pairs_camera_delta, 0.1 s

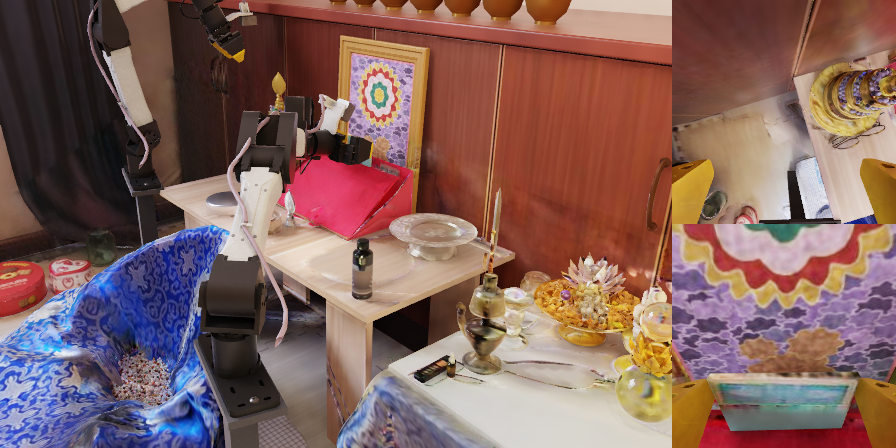R 46 -189 1498, 78 -9 62, 61 34 -71, 87. L -271 -451 1734, 42 76 49, 39 33 -86, 94. Camera 560, 0 -92 -39

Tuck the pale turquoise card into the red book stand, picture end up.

R: position x=+10 y=+31 z=+11 rotation rx=-3.0 ry=+0.3 rz=+0.6 grip=-11 | L: position x=+0 y=+0 z=+0
